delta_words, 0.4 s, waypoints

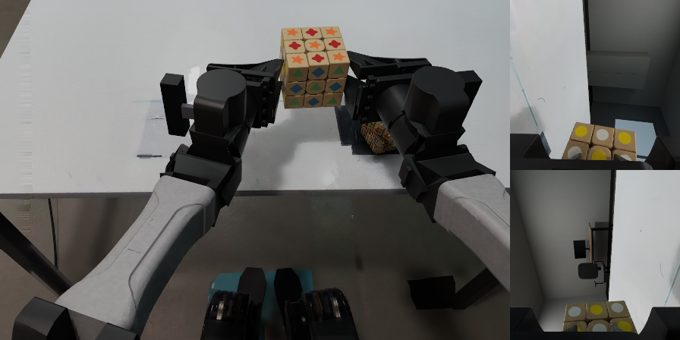R 137 445 520, -16 11 98, -1 99 -11, 38. L 31 451 512, 20 14 97, 2 -99 14, 37. Camera 629, -1 81 59, 100 1 0

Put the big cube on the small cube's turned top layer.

R right 53 up 7 near 14 tipaway 2 ccw 3 open 1 L right 70 up 7 near 1 tipaway 3 cw 2 tipright 1 open 1
